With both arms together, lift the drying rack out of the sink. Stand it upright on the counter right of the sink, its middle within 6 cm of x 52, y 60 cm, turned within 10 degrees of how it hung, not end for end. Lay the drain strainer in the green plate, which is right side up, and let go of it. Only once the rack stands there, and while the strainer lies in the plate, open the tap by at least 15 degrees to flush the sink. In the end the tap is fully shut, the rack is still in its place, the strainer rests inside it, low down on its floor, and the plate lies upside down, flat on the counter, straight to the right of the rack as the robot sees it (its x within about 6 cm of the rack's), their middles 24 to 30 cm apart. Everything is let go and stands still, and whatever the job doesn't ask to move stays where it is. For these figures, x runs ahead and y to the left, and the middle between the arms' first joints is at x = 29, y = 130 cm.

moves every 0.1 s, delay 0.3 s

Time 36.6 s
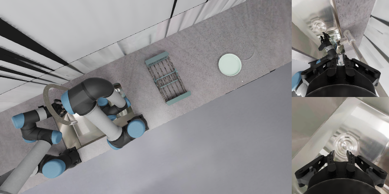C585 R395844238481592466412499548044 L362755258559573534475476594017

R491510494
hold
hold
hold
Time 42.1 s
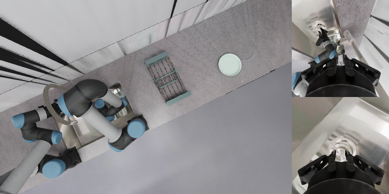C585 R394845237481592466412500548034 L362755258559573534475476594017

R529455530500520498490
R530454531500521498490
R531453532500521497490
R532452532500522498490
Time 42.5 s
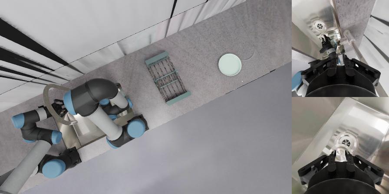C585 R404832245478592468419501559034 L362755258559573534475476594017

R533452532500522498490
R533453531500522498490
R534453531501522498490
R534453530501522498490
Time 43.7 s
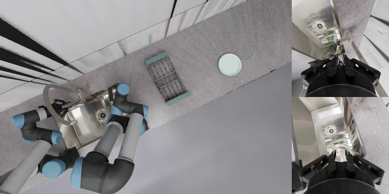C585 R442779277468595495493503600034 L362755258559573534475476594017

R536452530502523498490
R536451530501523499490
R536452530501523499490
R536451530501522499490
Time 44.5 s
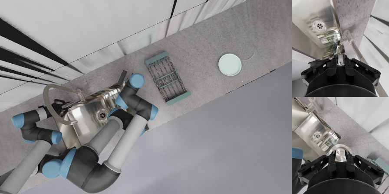C585 R466748296473595513544500590034 L362755258559573534475476594017

R501499502
R501499501
hold
hold
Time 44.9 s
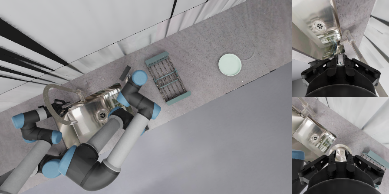C585 R469744298474595514549500587034 L362755258559573534475476594017

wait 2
R503498503500502500490
R511494511500505499490
R525488523500509499490
R541482536500513499490
R556478546500518499490
R571476555499522498490
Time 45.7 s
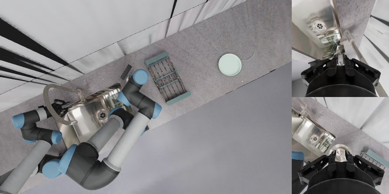C585 R472742302475596516553500585034 L362755258559573534475476594017

R586477561499526498490
R602480565499529498490
R616485565500532499490
R628493564501533499490
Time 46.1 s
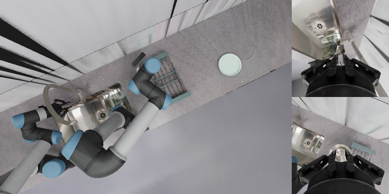C585 R496734320482596520573500568034 L362755258559573534475476594017

R639502559501535499490
R648512552502536499490
R597510530501524499490
R599517523502523499490
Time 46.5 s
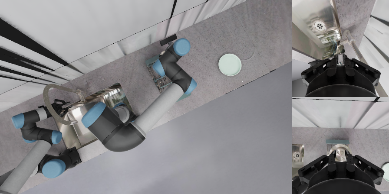C585 R541730343493596526594498534033 L362755258559573534475476594017

R613526519502526499490
R601523516502523499490
R597529508502523500490
R605537501502525500490
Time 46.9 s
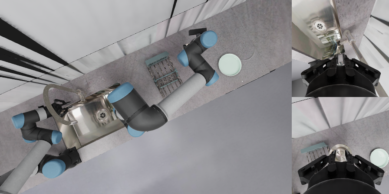C585 R583736354503596529600497500033 L362755258559573534475476594017

R640553497504533500490
R628556487504531499490
R614557481504529499490
R599556476504526500490
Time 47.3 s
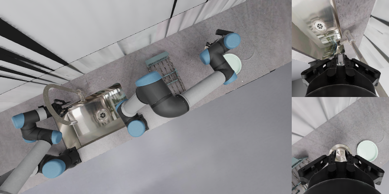C585 R623749356513595530594497467033 L362755258559573534475476594017

R583551475504522500490
R565543476503517500490
R546533481502513499490
R528521487501508500490
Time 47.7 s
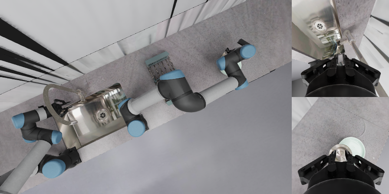C585 R660769348524593529578499438033 L362755258559573534475476594017

R512511494501504500490
R504504498
R501502499
hold
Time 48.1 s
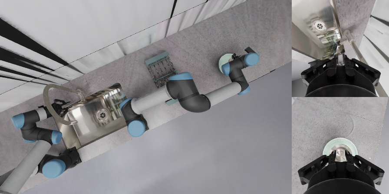C585 R673777343527592527570500429033 L362755258559573534475476594017

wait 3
R499517501
R496545503
R494557503500499500490
R495538502
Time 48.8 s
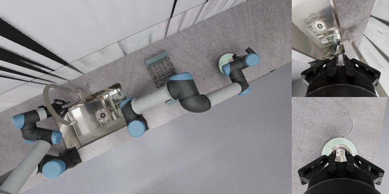C585 R673781343528592528570500429033 L362755258559573534475476594017

R497513502
R498502502
R498502502
R498501502
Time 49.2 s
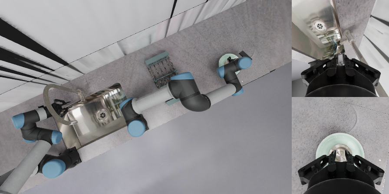C585 R672792343528592528571500429033 L362755258559573534475476594017

R498501502
R498501501
hold
hold
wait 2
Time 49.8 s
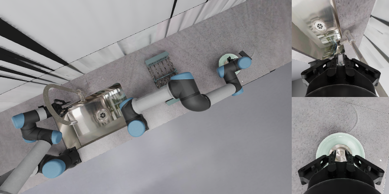C585 R671793343527592528571500429033 L362755258559573534475476594017

hold
R500500500
R500501500
hold
R500502500
R500502500
R500503500
R500503500
R500503500
R500503500
R500503500
R500503500
R500502500
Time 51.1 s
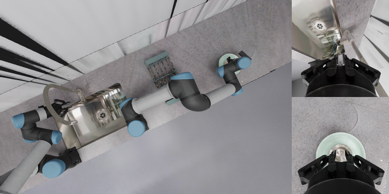C585 R671794343527592528571500429033 L362755258559573534475476594017

R500502500
R500500500
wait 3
R500500500500500500514
R500499500500500500511
R500498500500500500511
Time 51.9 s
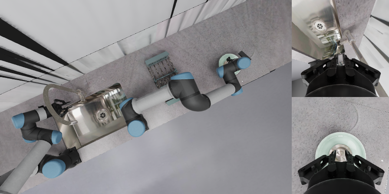C585 R671794343527592528571500429033 L362755258559573534475476594017

R500498500500500500505
R498487497
R495477495
R489469488
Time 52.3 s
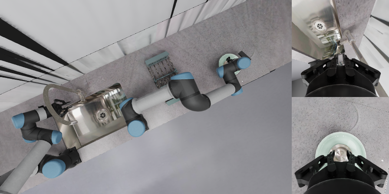C585 R671794343527592528571500429044 L362755258559573534475476594017

R485467483
R487472483
R492477488
R498485493
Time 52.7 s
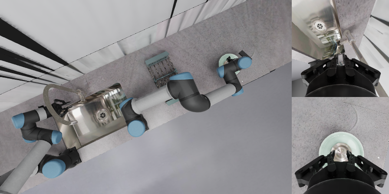C585 R667787340527592527571500430044 L362755258559573534475476594017

R500490496
R503492498
R503493498
R503493498
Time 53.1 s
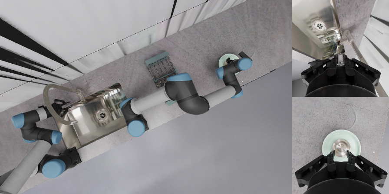C585 R665783338527592527571500430044 L362755258559573534475476594017

R502494498
R502495498
R501497499
R501498500
hold
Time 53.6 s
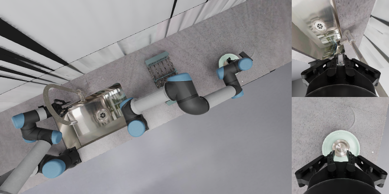C585 R665782337527592528571500430044 L362755258559573534475476594017

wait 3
L503503502498498498500
L511511506494494495500
L521520511488490491500
L528527512485488489500
L527527510485488490500
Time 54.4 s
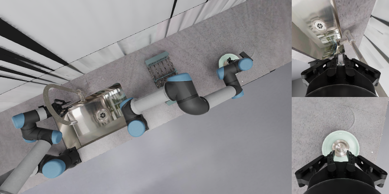C585 R665782337527592528571500429044 L364757259560572534470481593017

L520521506489492493500
L510511502494496497500
L504504500
hold
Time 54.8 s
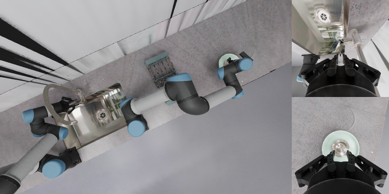C585 R665782337527592528571500429044 L372765263564571531457499590017

hold
hold
hold
L501501498
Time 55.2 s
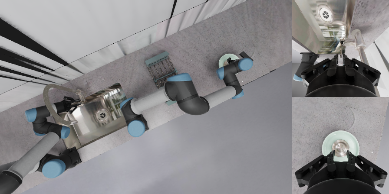C585 R665782337527592528571500429044 L373765263564571530457500590017

L501502497
L501502497
L501501498
L501501498
L501501498
L501501497
L501501497
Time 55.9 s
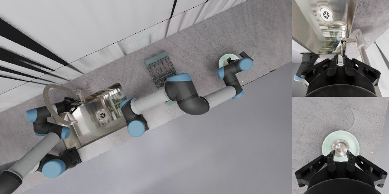C585 R665781337527592528571500429044 L373766262564571530457500590017

L501500497
L501500498
L501500498
L501501498
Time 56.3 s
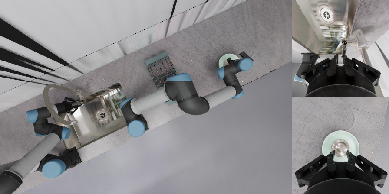C585 R665781337527592528571500429044 L374766261564571530457501590017

L501502497
L501502497
L501502497
L500502498
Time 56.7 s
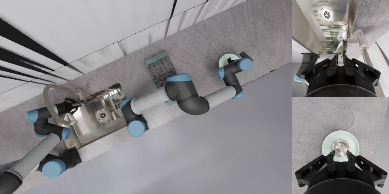C585 R665781337527592528571500429044 L374766260564571530457500590017

L500502498
L501502497
L501502497
L501503497
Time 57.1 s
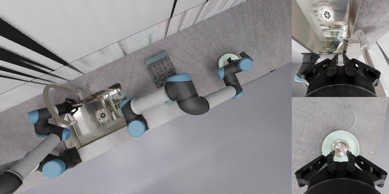C585 R665781337527592528571500429044 L374767260564571530457500590017

L500502498
L501502497
L501502497
L501502497
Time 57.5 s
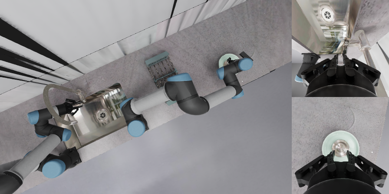C585 R665781337527592528571500429044 L375767259564571530457500590017

L500502498
L500503498
L501503498
L501503498
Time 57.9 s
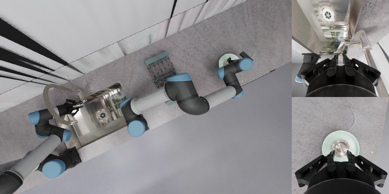C585 R665781337527592528571500429044 L375768258564571530457500590017

L501503498
L500503498
L501503497
L501504497
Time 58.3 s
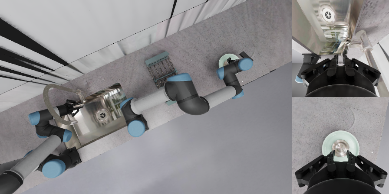C585 R665781337527592528571500429044 L375768258564571530457500590017

L501504497
L500500500500500500500
hold
hold
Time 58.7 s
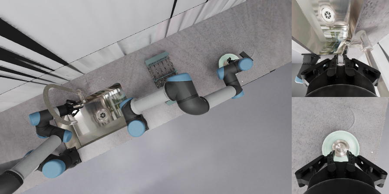C585 R665781337527592528571500429044 L375768258564571531457499590017

hold
L500501500
L499500501
hold
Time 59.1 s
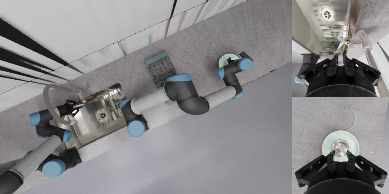C585 R665781337527592528571500429044 L375768258564571531457499590017

hold
hold
hold
hold
L500498502
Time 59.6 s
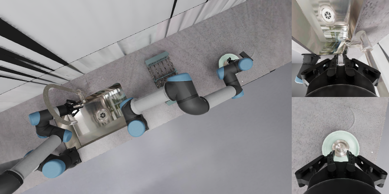C585 R665781337527592528571500429044 L375768258564571531457500590017

L499498502
L499497503
L499497502
L499497503
L499497502
L499497503
L499497502
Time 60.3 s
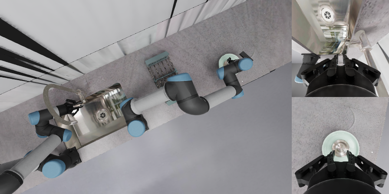C585 R665781337527592528571500429044 L375768259564571531457500590017

L499497503
L499497503
L499497503
L498497502
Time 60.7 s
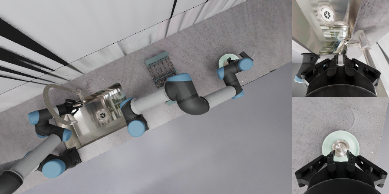C585 R665781337527592528571500429044 L375767259564571531457500590017

L498497503
L498497503
L499497503
L499498503
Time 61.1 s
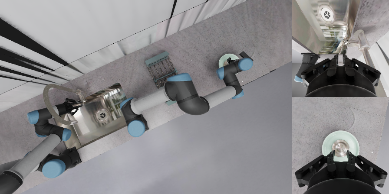C585 R665781337527592528571500429044 L374767260564571531457500590017

L498497503
L498497504
L498498503
L498498504
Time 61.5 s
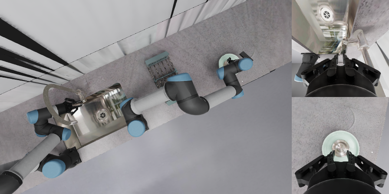C585 R665781337527592528571500429044 L374766261564571531457500590017

L498499503
L498499503
L499499503
L499499503
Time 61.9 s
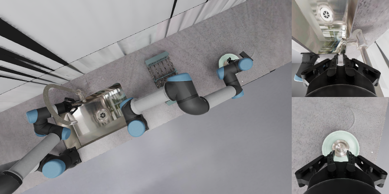C585 R665781337527592528571500429044 L373766262564571531457500590017

L499499503
L498500502
L498500503
L498500503
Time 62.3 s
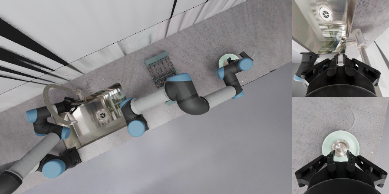C585 R665781337527592528571500429044 L373765262564571531457500590017

L498500504
L498500503
L499500503
L499499502
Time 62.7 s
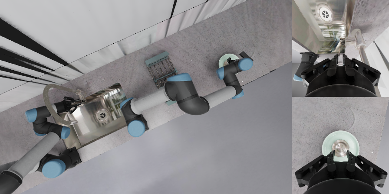C585 R665781337527592528571500429044 L373765263564571531457500590017

L499499503
L498499503
L498499503
L498499503
